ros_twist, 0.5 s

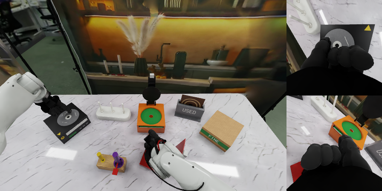R 428 -68 93, 100 -6 0, -1 -26 97, 0, tips 13 -142 183, 12 -160 185, 10 -130 121, 20 -128 110, 29 -125 98. L 559 387 123, 10 -87 -48, -2 48 -88, 0, tips -23 155 175, -29 170 178, -16 137 116, -2 136 108, 9 134 100. Camera 74 -30 702, 71 1 -71, -1 -100 -2

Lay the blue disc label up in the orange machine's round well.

right_twist: {linear: {x: 0.000, y: 0.000, z: 0.000}, angular: {x: 0.00, y: 0.00, z: 0.00}}
right_gripper: {position: 0.000}
right_thumb: {thumb_x: 0.000, thumb_y: 0.000, thumb_z: 0.000}
right_index: {index_x: 0.000, index_y: 0.000, index_z: 0.000}
right_middle: {middle_x: 0.000, middle_y: 0.000, middle_z: 0.000}
right_ring: {ring_x: 0.000, ring_y: 0.000, ring_z: 0.000}
right_little: {little_x: 0.000, little_y: 0.000, little_z: 0.000}
left_twist: {linear: {x: 0.010, y: -0.004, z: -0.011}, angular: {x: 0.04, y: 0.05, z: 0.02}}
left_gripper: {position: 0.000}
left_thumb: {thumb_x: 0.000, thumb_y: 0.000, thumb_z: 0.000}
left_index: {index_x: 0.000, index_y: 0.000, index_z: 0.000}
left_middle: {middle_x: 0.000, middle_y: 0.000, middle_z: 0.000}
left_ring: {ring_x: 0.000, ring_y: 0.000, ring_z: 0.000}
left_little: {little_x: 0.000, little_y: 0.000, little_z: 0.000}
